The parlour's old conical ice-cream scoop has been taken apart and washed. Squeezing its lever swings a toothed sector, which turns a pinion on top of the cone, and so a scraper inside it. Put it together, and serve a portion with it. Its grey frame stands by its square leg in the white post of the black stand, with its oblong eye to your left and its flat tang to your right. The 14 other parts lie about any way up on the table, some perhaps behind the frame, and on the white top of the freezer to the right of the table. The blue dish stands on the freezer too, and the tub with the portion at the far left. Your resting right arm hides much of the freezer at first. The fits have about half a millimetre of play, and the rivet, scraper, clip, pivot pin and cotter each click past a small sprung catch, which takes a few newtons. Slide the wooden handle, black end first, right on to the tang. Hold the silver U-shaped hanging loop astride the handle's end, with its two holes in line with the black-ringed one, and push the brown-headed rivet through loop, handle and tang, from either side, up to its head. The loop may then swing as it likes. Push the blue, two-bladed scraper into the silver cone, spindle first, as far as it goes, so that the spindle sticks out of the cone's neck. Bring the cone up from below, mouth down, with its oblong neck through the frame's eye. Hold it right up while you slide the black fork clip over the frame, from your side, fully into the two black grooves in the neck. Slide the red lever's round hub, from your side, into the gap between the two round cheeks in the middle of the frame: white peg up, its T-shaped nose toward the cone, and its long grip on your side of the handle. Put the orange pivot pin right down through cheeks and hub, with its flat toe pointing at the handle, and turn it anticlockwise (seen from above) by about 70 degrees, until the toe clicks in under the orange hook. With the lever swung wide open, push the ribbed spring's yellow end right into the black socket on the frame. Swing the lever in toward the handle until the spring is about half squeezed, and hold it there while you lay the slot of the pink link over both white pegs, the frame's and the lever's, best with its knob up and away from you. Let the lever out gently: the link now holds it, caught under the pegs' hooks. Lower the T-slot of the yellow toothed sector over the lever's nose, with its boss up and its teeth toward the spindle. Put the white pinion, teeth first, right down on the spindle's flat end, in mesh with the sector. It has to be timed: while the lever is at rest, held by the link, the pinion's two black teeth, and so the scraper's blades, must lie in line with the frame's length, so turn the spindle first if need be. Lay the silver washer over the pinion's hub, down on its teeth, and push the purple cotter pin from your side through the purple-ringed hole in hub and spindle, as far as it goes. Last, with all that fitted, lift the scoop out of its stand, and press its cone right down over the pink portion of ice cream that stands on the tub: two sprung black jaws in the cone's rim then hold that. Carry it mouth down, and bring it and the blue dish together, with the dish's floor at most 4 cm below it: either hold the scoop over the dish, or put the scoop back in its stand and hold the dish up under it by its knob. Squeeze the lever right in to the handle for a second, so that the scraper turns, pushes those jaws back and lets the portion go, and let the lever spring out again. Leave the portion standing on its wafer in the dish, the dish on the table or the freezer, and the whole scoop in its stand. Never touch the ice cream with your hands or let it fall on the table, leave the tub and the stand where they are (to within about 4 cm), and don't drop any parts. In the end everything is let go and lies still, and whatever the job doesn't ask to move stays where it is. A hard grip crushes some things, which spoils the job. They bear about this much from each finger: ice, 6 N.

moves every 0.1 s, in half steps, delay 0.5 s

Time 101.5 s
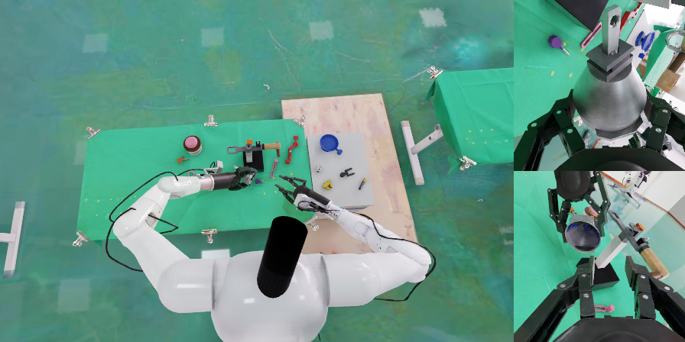C572 R525795336423526558541452577040e620726247 L494813345573561530543425550080e400721273

R545520507492514501500 L482514515511500507490
R558526509491520503500 L481514519519504510490
R571536509488522502500 L478520521521504512490
R542522504492514503500 L486512514513502506490
R545520507492516503500 L488512515511502507490
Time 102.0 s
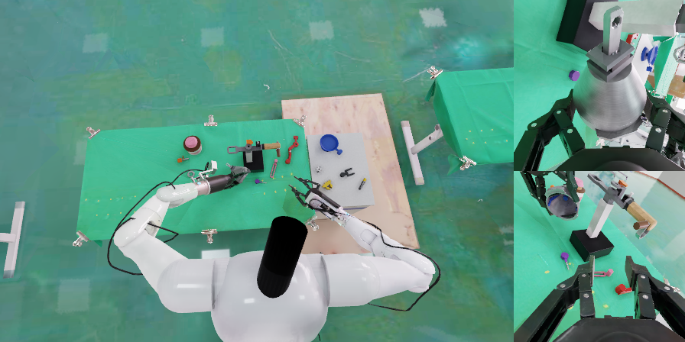C572 R541803337433532567556462574040e621725241 L485820349568562540550422537080e400726267

R558528507491520503500 L488512519517504511490
R568536508488524502500 L484516521519504512490
R544524506492516501500 L489512512513502508490
R542522506492516503500 L493508515512502509490
R556526510492520503500 L490510520517506513490
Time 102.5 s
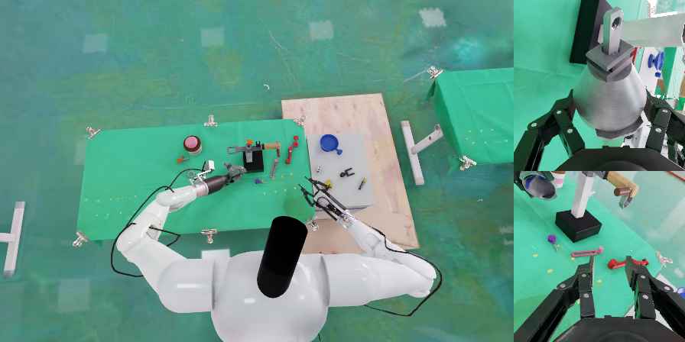C572 R553808339443535574567469567040e621725238 L480824353564561546558422523080e401729263

R569536509491524503500 L489510523519506512490
R544524506492516503500 L494510513509502507490
R542524506492516503500 L496508514510504509490
R556528510491520503500 L497506520515508514490
R567536510491524503500 L492510524518506515490
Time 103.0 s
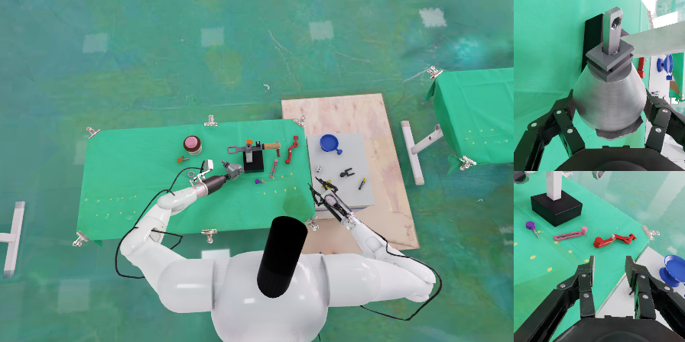C572 R568816341455541580578475557040e620726235 L476827357559561553567426510080e404732261

R545524507494516502500e490512489 L495508515512504509490
R541524507493516505500 L498508513510504509490
R554530508491520505500 L496508518514508514490
R565538511489524504500 L495508523516510516490
R539520509494514502500 L498504513509504507490
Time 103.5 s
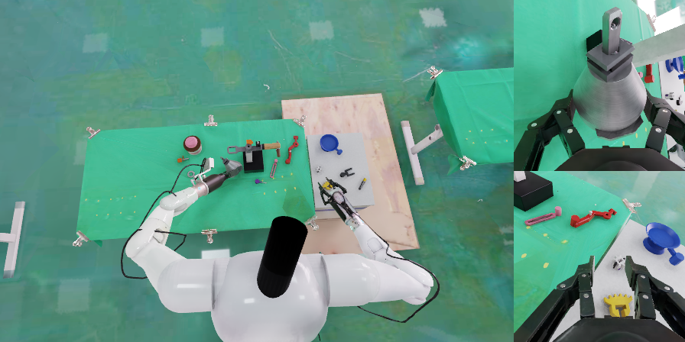C572 R582823343468546583588481544040e618728233 L473830362555560558575434497080e407736260

R538518512495516504500 L502504512509506507490
R554528515492522507500 L502506516514510516490
R558532515490524508500 L499504522514510516490
R555530517491524510500 L502502523516512516490
R548530517491524512500 L501504521516512516490
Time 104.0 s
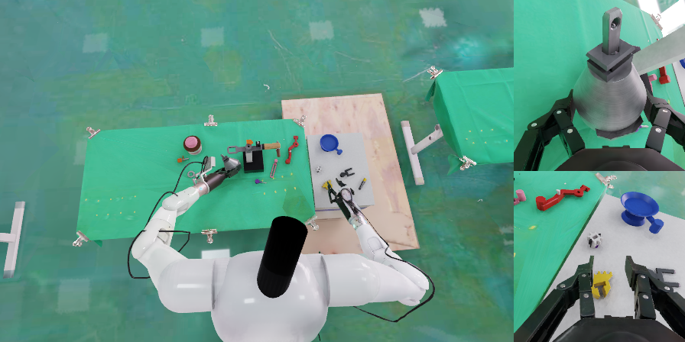C572 R594830345480551584594487531040e616730232 L471832365552560561581443487080e410739260

R541526515493522509500 L504502518513510512490
R520514508496512506500 L506500511506506506490
R516512509496512512500 L504500511508508510490
R517516513495516515500 L503498514514512514490
R518512515496514512500e493508517 L503498516513510512490
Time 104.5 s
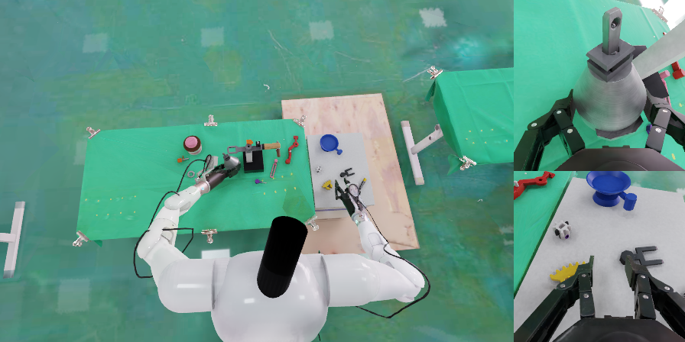C572 R607837349492556582599496512040e614733235 L470834370549559564586458472080e414741261

R510510511498510511500 L504500511507506508490
R506504506 L507498513511512513490
L503496516517520519490
L504496511510512511490
L506494511512512511490
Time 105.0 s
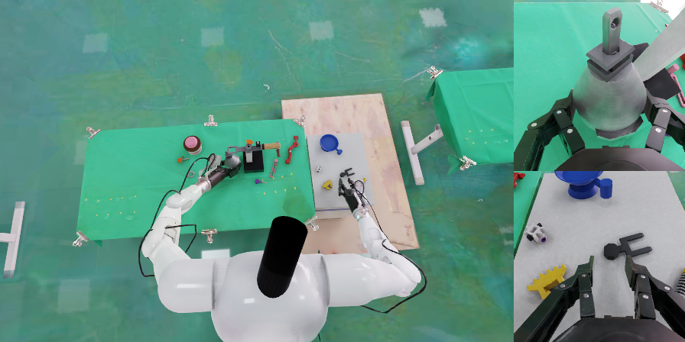C572 R612842351497560580600508498040e613734238 L470835372548559565588470462080e417742262

L507492513517522517490
L506488511517524517490
L506484511519524519490
L508492504512514509490
L507496502
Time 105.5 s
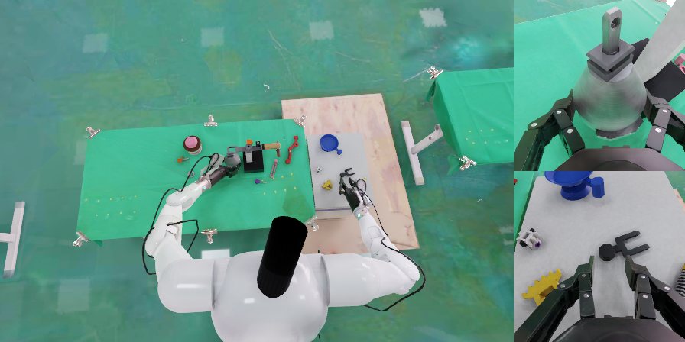C572 R613843351497560580600509497040e613735239 L470835375549558565585487448080e419742265

L505494502
L506494504
L505496502
L503496503
L503496503
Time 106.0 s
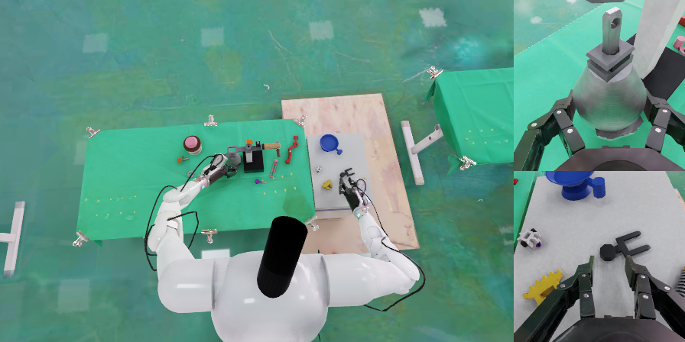C572 R613842351497560580600509497040e613735239 L470834375552557564577502436080e421742268

L503498501
hold
hold
hold
hold
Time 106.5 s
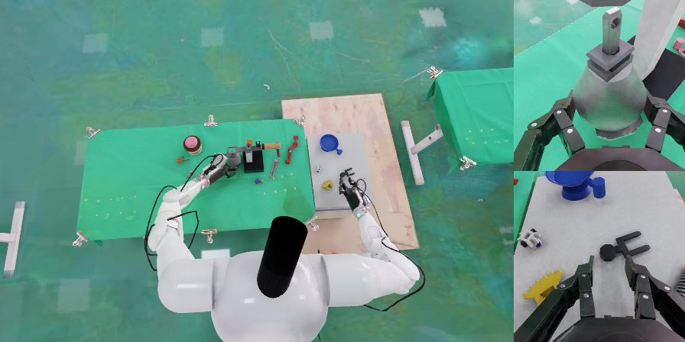C572 R613842351497560580600509497040e613735240 L471833376552557564577502436080e421742268

R500508511
R498512518
R496510518501498497500
R495510515
R496510512
R496508512
R496506508
R496508508
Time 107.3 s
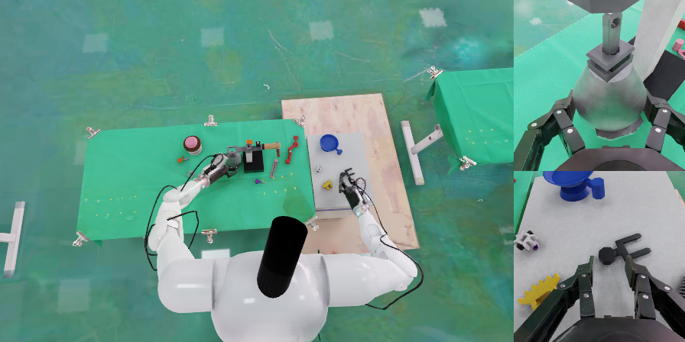C572 R613844354497560580600508498040e612736243 L471833376552556564577502436080e421742268

R497510510
R497508510
R497504503500498500460
R498502501500500500460
R499502498500500500473
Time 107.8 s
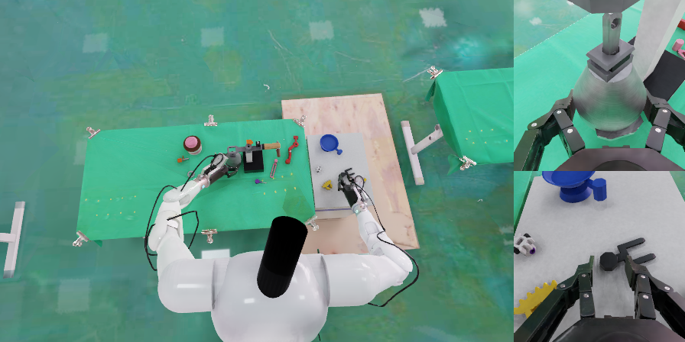C572 R613846357497560580600508498040e610737246 L471833376552556564577502436080e421742268

R499502498499500503476
R501504497498500501476
R502502499499500498476
hold
hold
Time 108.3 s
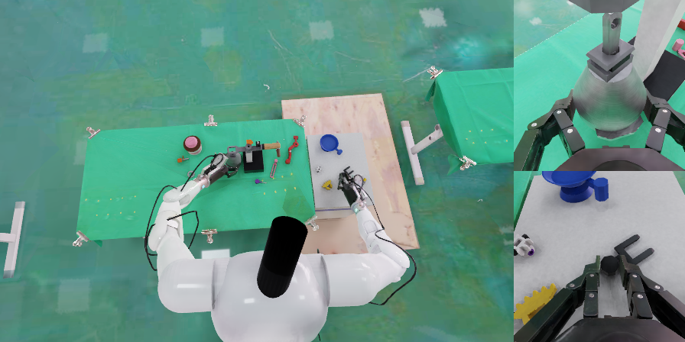C572 R612846358497559580600508498025e609738248 L471833376552556564577502436080e421742268

hold
hold
hold
R493488492499490492490
R488476485498482482490
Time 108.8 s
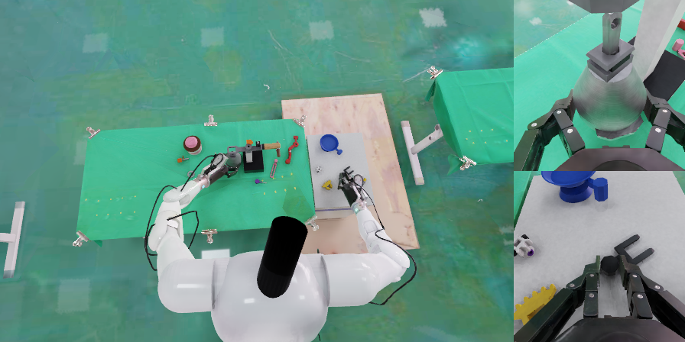C572 R612846358497560580600508498025e609738247 L471833376552556564577502436080e421742268

R484448467500474483490
R475428454503468490490
R468418446506462492490
R457414445505462496490
R448416444504462499490
R445416447502462499490
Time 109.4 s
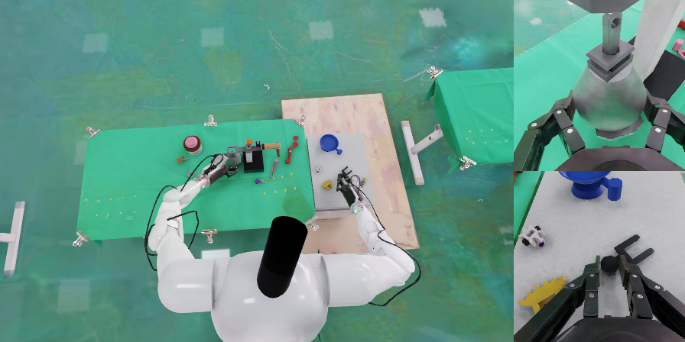C572 R607842355492561579599500510025e614732244 L471833376552556564577502436080e421742268

R438416450500460500490
R435416455499460503490
R431420461497460503490
R429422466496460501490
R425428474494460500490
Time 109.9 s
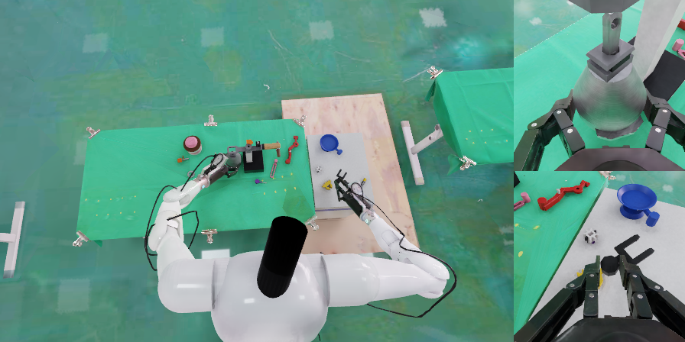C572 R594821341467558574591498542025e627713240 L471833376552556564577502436080e421742268

R422432479492460501490
R430444487496466499490
R439454494497470499490
R447466493496476499490
R443468501497476499490
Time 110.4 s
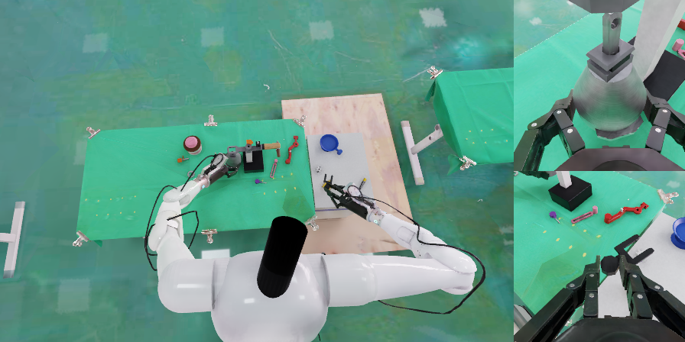C572 R575802329442560555571506570025e632697244 L471833376552556564577502436080e421742268

R434470498495476498490
R429466502495474498490
R455478503497482499490
R454484508499484498490
R442486504494484496490
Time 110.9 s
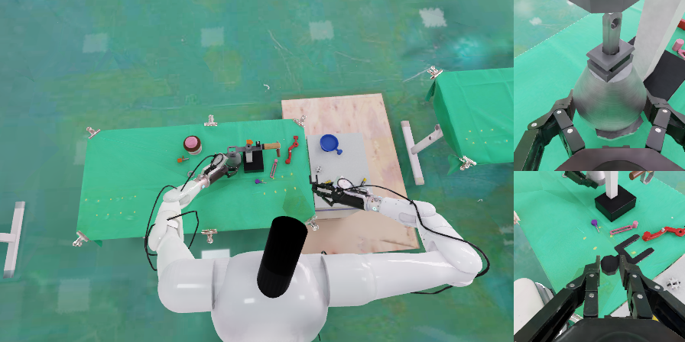C572 R559792326430563535553512584025e632694250 L471833376552556564577502436080e421742268

R422476508495480498490
R450484507499486498490
R451490511499488498490
R441494512496488495490
R421488517499484496490
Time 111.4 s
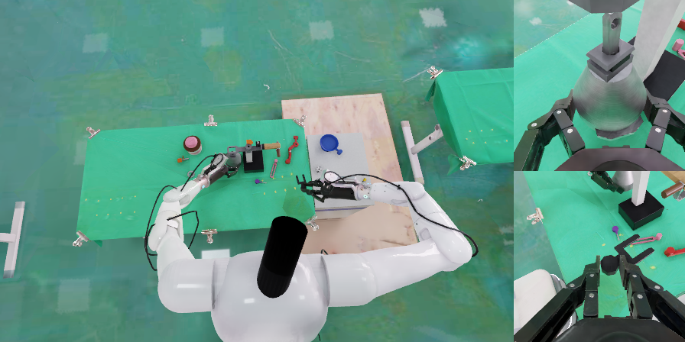C572 R545787326428566520540517590025e629698260 L471833376552556564577502436080e421742268

R448492510501488497490e474516541
R451496511501492497490e476518534
R441500519501494497490
R423496523504492499490
R449498518504494499490
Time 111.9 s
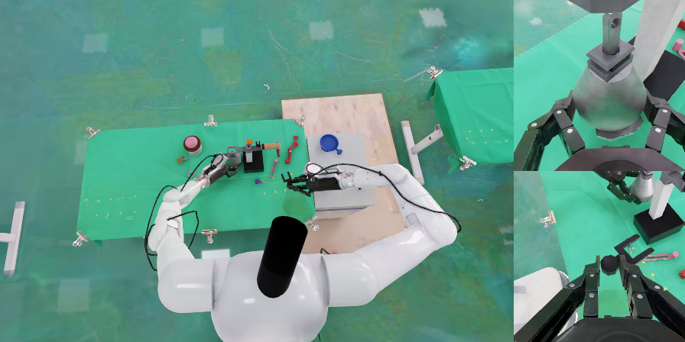C572 R530785329428568509530519594025e624701273 L471833376552556564577502436080e421742268

R450502515
R443506524504498499490
R430506529506498498490
R452502519
R452504519506498500490
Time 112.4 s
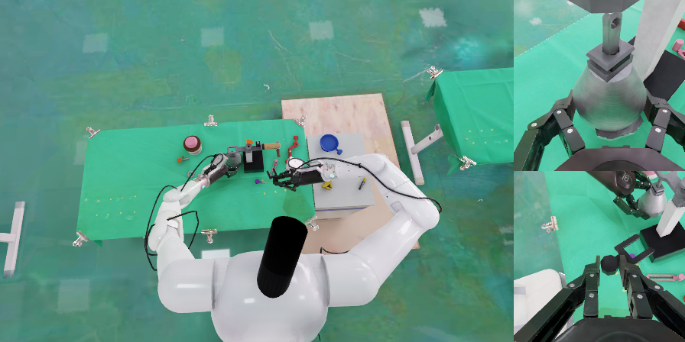C572 R516784332429570506525518595025e616704284 L471833376552556564577502436080e421742268

R444512528507502502490
R432512528508500504490
R455510516
R456512520507502502490
R447516529509506501490
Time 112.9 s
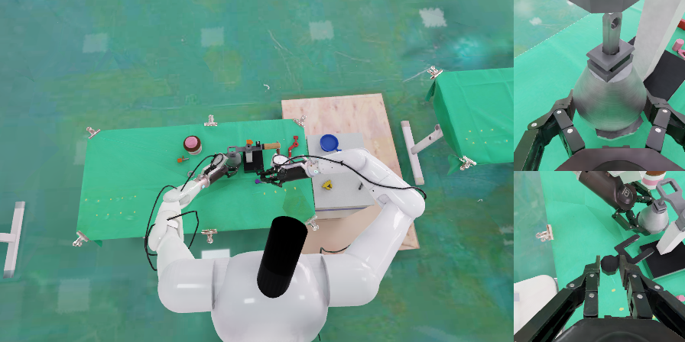C572 R504787338430571508526515595025e609707291 L471833376552556564577502436080e421742268

R434518530510506503490
R454510520508502504490
R461512516504506505490
R462516524502512506490
R461514520505508507490
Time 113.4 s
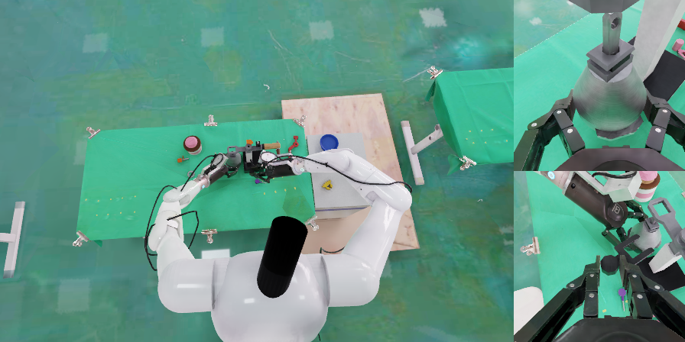C572 R490790345429569514528510595025e602711295 L471833376552556564577502436080e421742268

R467510514504506505490
R476510515503508503490
R481506511505504502490
R483504506504504505490
R486504509501508508490
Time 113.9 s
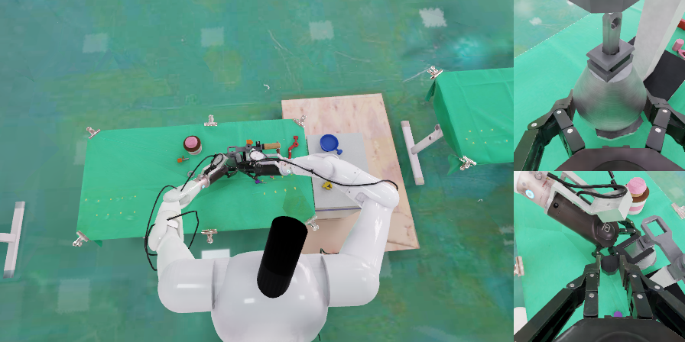C572 R479793351427565522534508594025e596716297 L471833376552556564577502436080e421742268

R488504508501508508490
R488504508501508508490
R488500513503508508490
R491500510502506506490
R494498506
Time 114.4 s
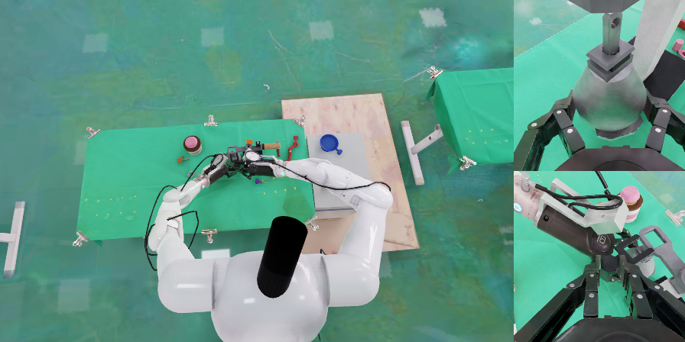C572 R474796354426561528540508591025e594720296 L471833376552556564577502436080e421742268

R498496505
R499496504
R499496504
R499496504
R499496503
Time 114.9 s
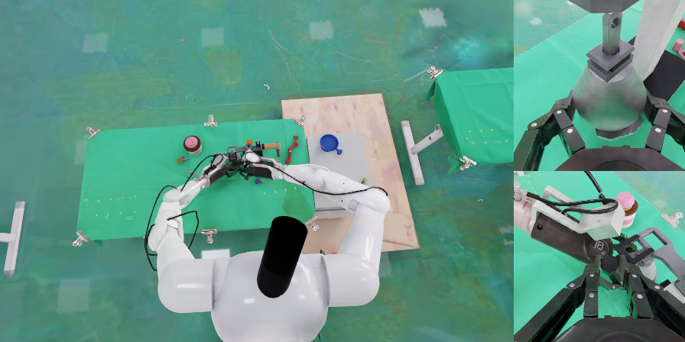C572 R472797355424557532544509589025e593724293 L471833376552556564577502436080e421742268

R501498502
hold
hold
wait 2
L503488503
L504478505503500497490
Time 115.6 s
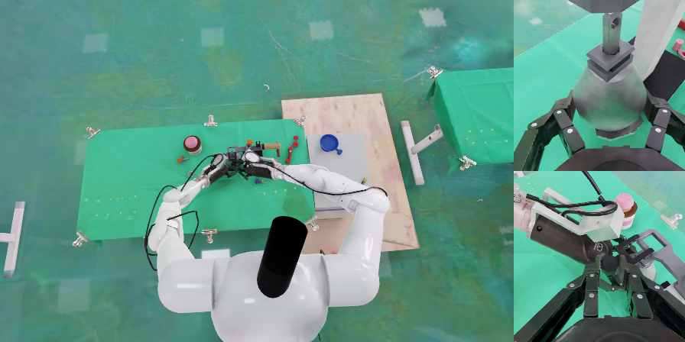C572 R472797355424557532545509589025e593724293 L471833376552556564577502436080e421742268

L502474506
L498474505503500497490
L499474504
L499472504504500499490
L499484503
L497498497
L496500499
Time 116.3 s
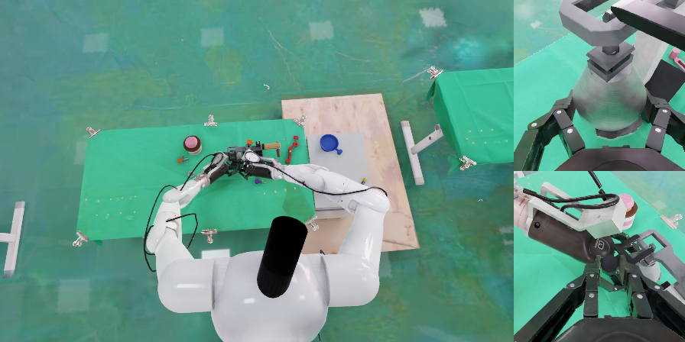C572 R472797355424557532545509589025e593724293 L473828377554554565576502435080e419742266

hold
hold
hold
hold
hold
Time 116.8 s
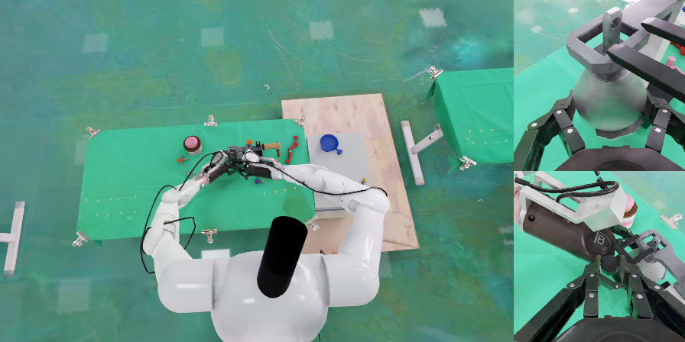C572 R472797355424557532545509589025e593724293 L473825377554552566576502435080e417741265

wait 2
L500496500
L500494500
L499494498
L499496498
L499496498
L499496498
L499496498
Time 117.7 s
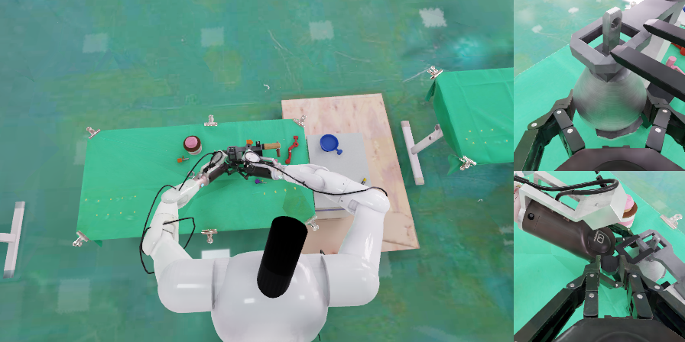C572 R472797355424557532545509589025e593724293 L473824378554552566576502436080e417741265

L501494497
L501492497
L502490499
L502492499
L502492499
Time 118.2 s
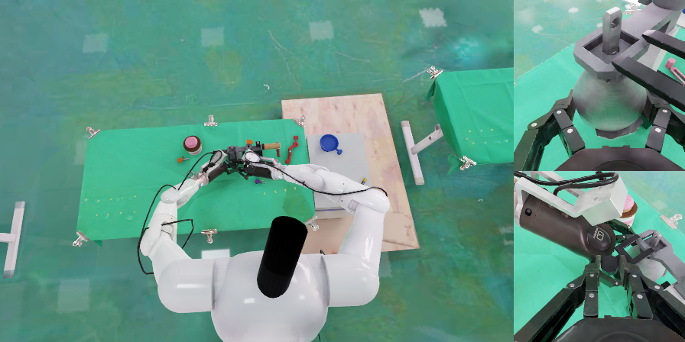C572 R472797355424557532545509589025e593724293 L472823377554553566576502436080e415740264

L502492499501500502490
L502492499
L501492497499500504490
L501490497
L502492499
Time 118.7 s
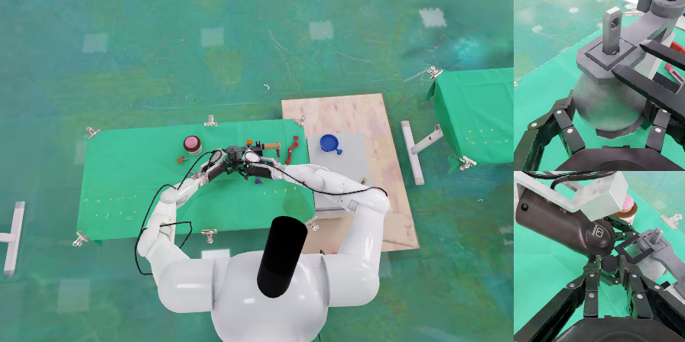C572 R472797355424557532545509589025e593724293 L472820377554553566577502436080e413739263

L503494501
L505494502
L505494502
L505494502
L504494501
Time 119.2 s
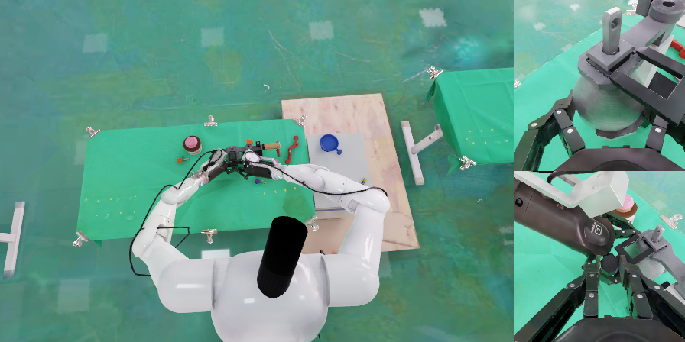C572 R472797355424557532545509589025e593724293 L472819377552555566577504436080e410738262

L503494501
L503496501
L503496501
L503496501
L503498501
L503498501
hold
L503496501
L504494499501502497490
L504494499
L503496501
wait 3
L502500499
L501498497
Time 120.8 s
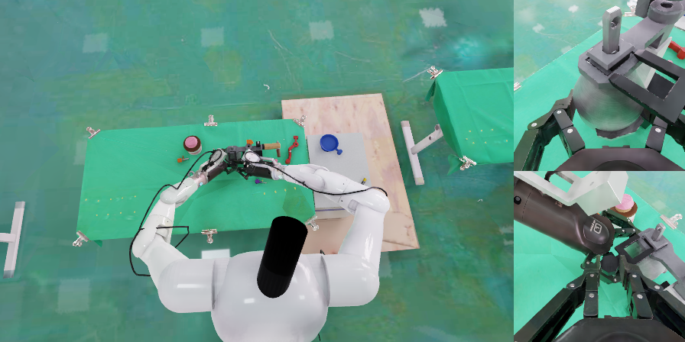C572 R472797355424557532545509589025e593724293 L472818377553554566576504435080e410738262

L501496497
L501494497498502501490
L499496498
hold
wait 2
L501498497498500501490
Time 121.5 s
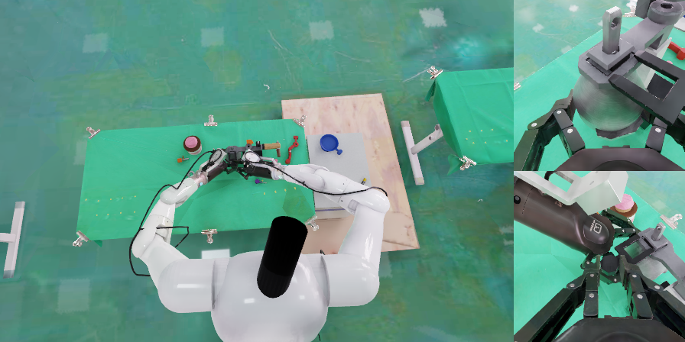C572 R472797355424557532545509589025e593724293 L472818377553554565576503436080e410737262

L501496496496500501490
L501496497
hold
R501504497
R501504497
R501504497
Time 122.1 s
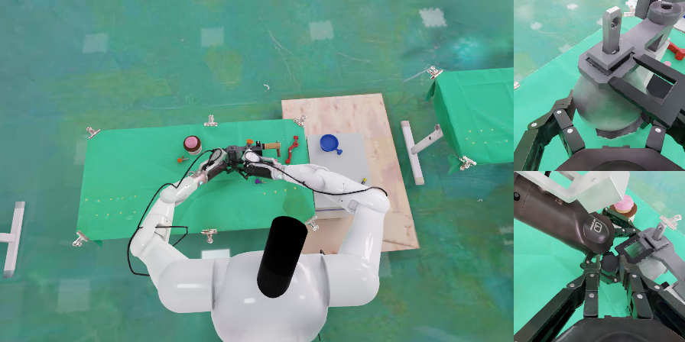C572 R472796356424556533545509589025e593724293 L472817377553555564576502435080e409736263

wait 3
R502500499494502500490
R504496501489506500490
R505498502493504498490
R503502503
hold
hold
R501502504
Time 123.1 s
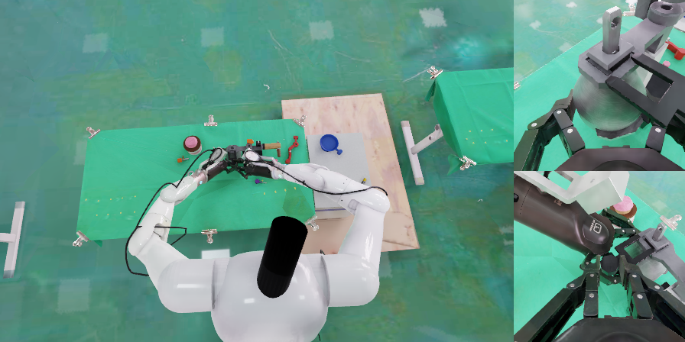C572 R472795356424557532547513587025e593724293 L472817377553555564576502435080e408735263

R499502504502502499490
R500502506
R498502505
R498502507500502500490
R499502509
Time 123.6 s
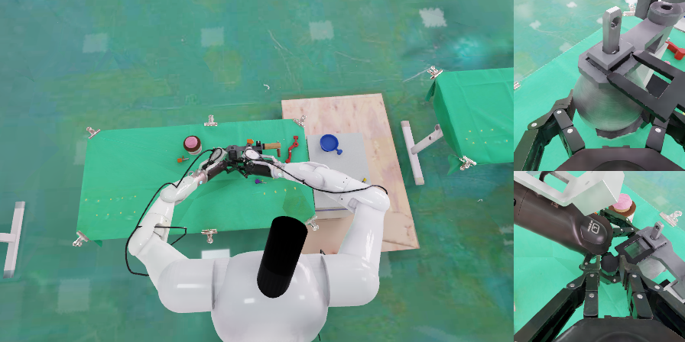C572 R472795357425558532547512588025e593723294 L472817377553555564576502435080e408735263

R499502509502502499490
R499502509
R499502504
hold
hold
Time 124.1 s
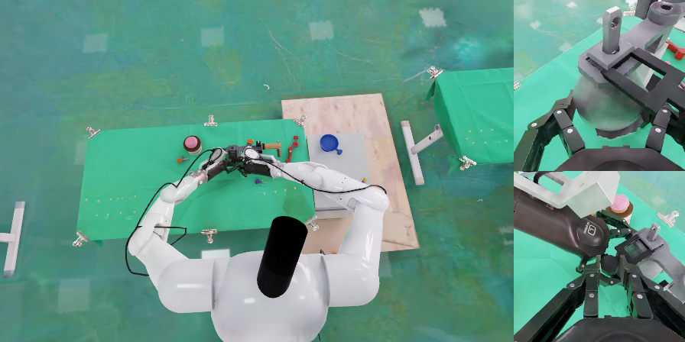C572 R472795358426558533548512587025e592723294 L472817377553555564576502435080e408735263

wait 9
R501500497
R504500492497498499490
R504498488
R504498486496498499490
R505500485496496499490
R503498484
